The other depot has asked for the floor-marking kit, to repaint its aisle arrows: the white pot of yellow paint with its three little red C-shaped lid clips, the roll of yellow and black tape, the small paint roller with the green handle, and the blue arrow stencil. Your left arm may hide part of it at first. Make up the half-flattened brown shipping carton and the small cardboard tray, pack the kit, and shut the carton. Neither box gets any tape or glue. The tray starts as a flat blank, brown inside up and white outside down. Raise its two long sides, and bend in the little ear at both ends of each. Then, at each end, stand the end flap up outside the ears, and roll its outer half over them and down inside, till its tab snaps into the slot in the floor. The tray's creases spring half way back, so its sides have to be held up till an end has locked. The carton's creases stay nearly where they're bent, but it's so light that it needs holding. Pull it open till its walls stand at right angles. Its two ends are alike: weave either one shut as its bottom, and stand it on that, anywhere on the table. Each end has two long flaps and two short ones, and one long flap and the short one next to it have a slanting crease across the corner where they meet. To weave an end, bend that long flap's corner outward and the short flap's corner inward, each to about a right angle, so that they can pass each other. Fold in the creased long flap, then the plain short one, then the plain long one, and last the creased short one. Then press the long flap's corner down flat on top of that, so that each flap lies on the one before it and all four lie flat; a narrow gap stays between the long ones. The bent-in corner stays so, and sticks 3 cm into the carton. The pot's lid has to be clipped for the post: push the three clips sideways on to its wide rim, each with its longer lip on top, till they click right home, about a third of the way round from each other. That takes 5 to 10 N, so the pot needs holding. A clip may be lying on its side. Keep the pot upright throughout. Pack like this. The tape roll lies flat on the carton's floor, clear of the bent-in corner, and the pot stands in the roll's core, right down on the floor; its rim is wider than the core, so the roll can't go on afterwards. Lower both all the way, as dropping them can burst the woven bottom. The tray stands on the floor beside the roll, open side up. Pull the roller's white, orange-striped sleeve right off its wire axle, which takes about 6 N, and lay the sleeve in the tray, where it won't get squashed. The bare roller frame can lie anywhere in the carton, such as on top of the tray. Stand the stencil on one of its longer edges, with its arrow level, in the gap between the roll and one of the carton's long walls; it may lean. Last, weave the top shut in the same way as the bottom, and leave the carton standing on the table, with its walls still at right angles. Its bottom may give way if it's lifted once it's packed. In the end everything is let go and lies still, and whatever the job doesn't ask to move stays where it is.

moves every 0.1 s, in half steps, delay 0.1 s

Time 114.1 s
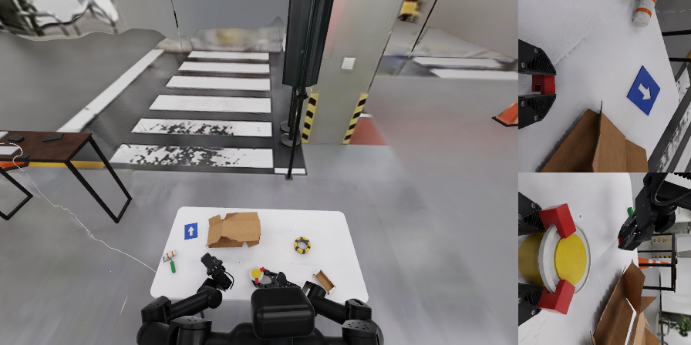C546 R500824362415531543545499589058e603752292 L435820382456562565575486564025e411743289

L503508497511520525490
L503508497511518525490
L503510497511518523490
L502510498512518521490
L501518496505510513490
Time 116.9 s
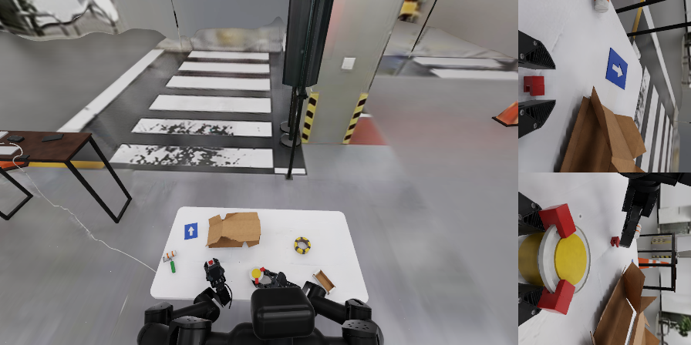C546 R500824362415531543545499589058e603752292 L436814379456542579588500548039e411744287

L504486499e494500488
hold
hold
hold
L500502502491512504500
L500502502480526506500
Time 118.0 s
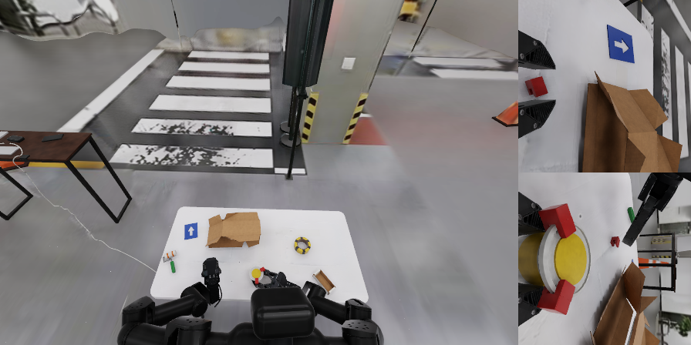C546 R500824362415531543545499589058e603752292 L437814379478559577598514517039e398727286

L493496505480530508500
R498496498500486500490 L493496505480528508500
R497490495500472500490 L493496505478528507500
R497492495500466500490 L492492506480528508500
R491492494502466502490 L492492508480528508500
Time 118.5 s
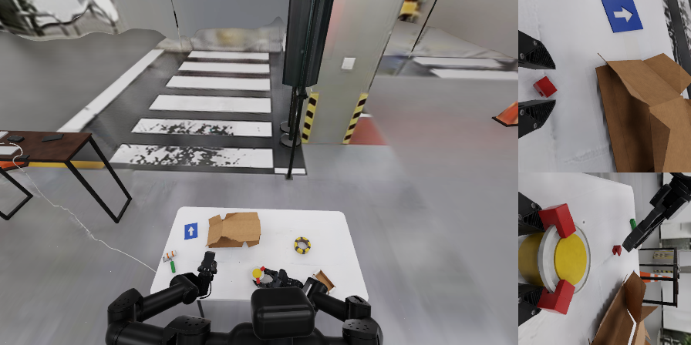C546 R502824361410532529531500595058e601751295 L436815379494574567597521486039e393717287

R489492493502468502490 L494494507478530507500
R487492493502466502490 L491492510480528508500
R487494493502478502490 L489492512482528508500
R488496497502494502490 L490496510480528508500
R489498495 L493494511480528508500
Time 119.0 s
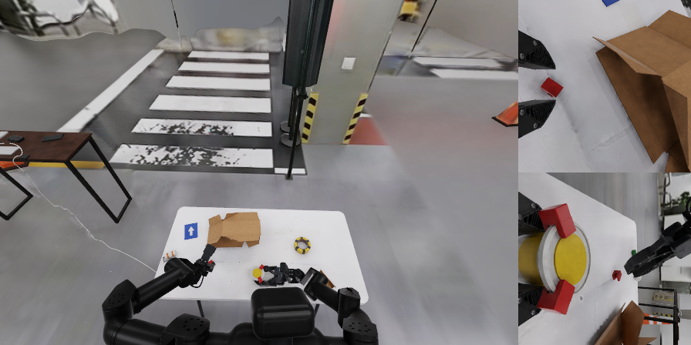C546 R501824361406532512512500599058e594751301 L435816378505586550588520456039e393712292

R489500493 L495494511480528506500
R491500494 L496496509478528505500
R492500492 L492498506478528507500e517508533
R492500492 L494496509480530508500e519508533
R492500490 L496496507480528508500
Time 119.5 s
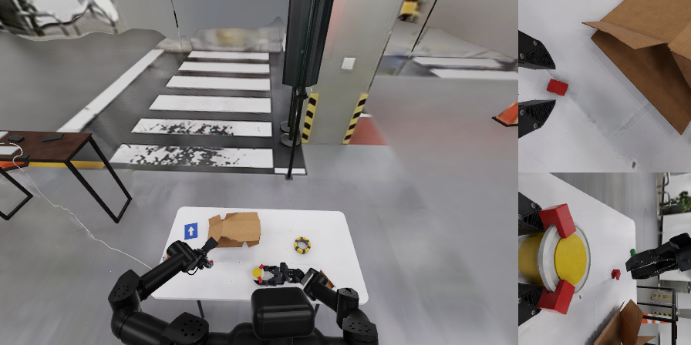C546 R501824362406531512512499599058e593751301 L434815379511595529571513431039e397712300

R492500490 L496498507480528508500
R492500490 L497500505478530507500
R492500490 L493500505478528507500
R492500490 L493500505480528508500
R492500490 L495500505488518506500
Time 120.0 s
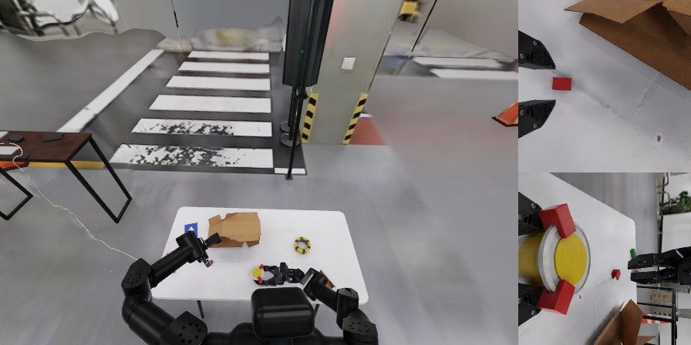C546 R501824362406531512512499599058e593751301 L434816379510599506550500413039e402712308

R492500490 L497500505497506503500
R492500490
R492500490
R492500490
R492500490
R492500490
R492500490
R492500490
R492500490
R492500490
R492500490
R492500490
R492500490 L502516500500498500496
R492500490 L502530500
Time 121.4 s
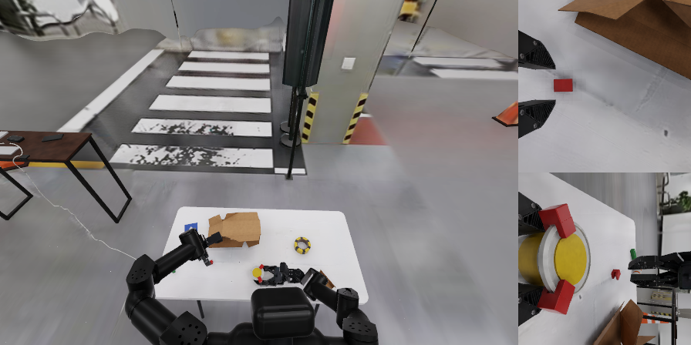C546 R501824362406531512512499599058e593751301 L433816380508599505548501412038e404712311

R492500490 L503534495498496500500
R492500490 L501528496
R492500490 L502516498
R492500490 L502514498500500500494
R492500490 L502514500500500498494
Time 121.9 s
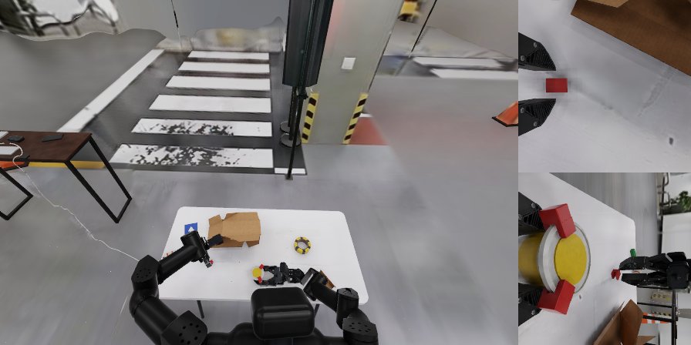C546 R501824362406531512512499599058e593751301 L434822380508600505549500413034e406714312

R492500490 L500516498
R492500490 L498516498
R492500490 L502516498
R492500490 L502512498
R492500490 L500506498500498500477
